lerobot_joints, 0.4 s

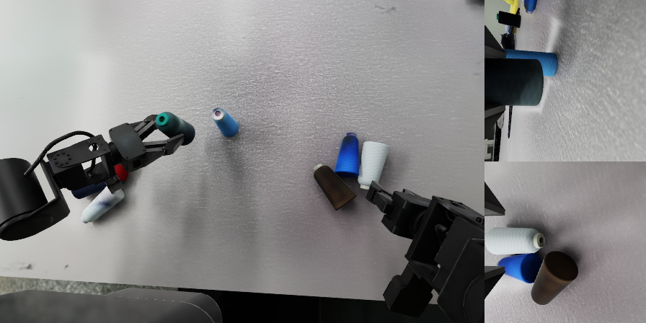R joints 179 -64 -108 -144 72 21 16, 182 -366 115, 42 12 -90, 22 95 23, 53. L joints 2 56 -39 -131 -142 -27 -1, 315 61 107, 49 -70 -52, 80 60 -5, 47. Camera 150 -199 698, 16 17 -97, 1 -98 -17
{"right_j1.pos": 179.3, "right_j2.pos": -63.8, "right_j3.pos": -107.5, "right_j4.pos": -143.7, "right_j5.pos": 71.7, "right_j6.pos": 20.9, "right_j7.pos": 16.2, "right_grip.pos": 50, "left_j1.pos": 2.0, "left_j2.pos": 56.3, "left_j3.pos": -38.9, "left_j4.pos": -131.1, "left_j5.pos": -141.8, "left_j6.pos": -26.9, "left_j7.pos": -1.3, "left_grip.pos": 44}

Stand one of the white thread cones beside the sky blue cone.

{"right_j1.pos": 179.3, "right_j2.pos": -66.4, "right_j3.pos": -106.2, "right_j4.pos": -142.4, "right_j5.pos": 72.7, "right_j6.pos": 22.9, "right_j7.pos": 16.7, "right_grip.pos": 51, "left_j1.pos": -3.8, "left_j2.pos": 51.8, "left_j3.pos": -43.6, "left_j4.pos": -126.0, "left_j5.pos": -147.0, "left_j6.pos": -28.6, "left_j7.pos": 3.5, "left_grip.pos": 3}
